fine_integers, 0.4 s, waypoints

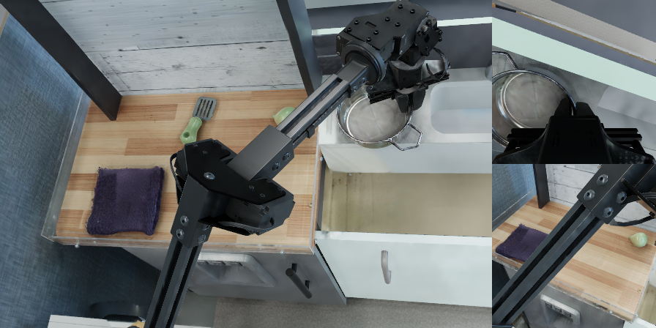R 379 -269 47, -1 1 -100, 32 -95 -1, 6. Camera -2 -274 686, 40 29 -87, 11 -96 -27
37861,-26909,4665,-30923,-5071,69,642

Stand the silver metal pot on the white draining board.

38071,-26788,4161,-31011,-4808,3,2424
